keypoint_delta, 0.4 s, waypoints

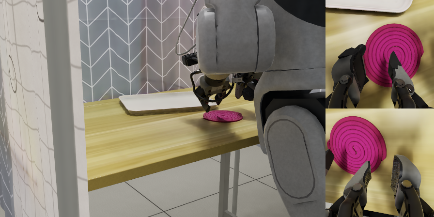R 238 258 1114, -35 92 16, 84 23 49, 29. L 140 266 1068, 0 75 66, 93 -23 27, 28. Camera 313, 0 26 97, 100 0 0

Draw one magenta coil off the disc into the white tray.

R496509498502501501494499497 L490507500503490508508484520
